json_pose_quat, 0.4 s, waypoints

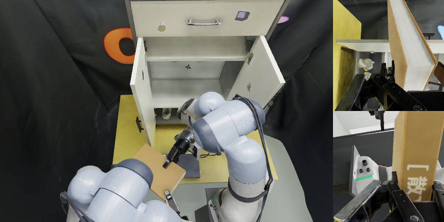R 152 3 427, -78 62 5, 13 7 99, 40. L 34 2 440, 91 39 -11, 10 6 99, 75. Camera -87 -12 1343, 53 0 -85, -3 -100 -2
{"right": {"position": [0.152, 0.003, 0.427], "rotation": [0.359, 0.258, -0.637, -0.631], "gripper": 0.040}, "left": {"position": [0.034, 0.002, 0.440], "rotation": [0.373, 0.405, 0.626, 0.552], "gripper": 0.075}}

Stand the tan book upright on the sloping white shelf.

{"right": {"rotation": [0.358, 0.259, -0.637, -0.632], "gripper": 0.000}, "left": {"position": [-0.044, -0.035, 0.443], "rotation": [0.372, 0.402, 0.623, 0.558]}}
